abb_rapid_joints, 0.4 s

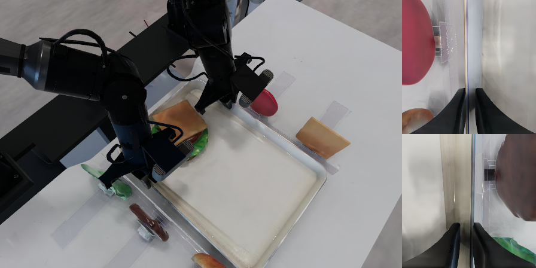R joints 51 107 -68 -22 60 62, 261 -91 59, 22 -22 -95, -1 -97 22, 10. L joints -40 99 -59 16 55 -48, 265 151 60, 13 18 -98, -1 -98 -18, 8. Camera 444 -132 544, -32 33 -89, 75 67 -2
T_ROB_R: MoveAbsJ [50.9,106.7,-67.6,-22.0,60.1,62.4], vmax, fine, tool0;
T_ROB_R: g_MoveTo 9.5;
T_ROB_L: MoveAbsJ [-40.0,99.0,-58.8,16.2,55.4,-47.9], vmax, fine, tool0;
T_ROB_L: g_MoveTo 8.1;

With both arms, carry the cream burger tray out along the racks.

T_ROB_R: MoveAbsJ [57.7,99.9,-64.4,-20.7,65.9,66.4], vmax, fine, tool0;
T_ROB_R: g_MoveTo 0.0;
T_ROB_L: MoveAbsJ [-46.9,89.7,-53.9,15.7,61.0,-53.7], vmax, fine, tool0;
T_ROB_L: g_MoveTo 0.0;
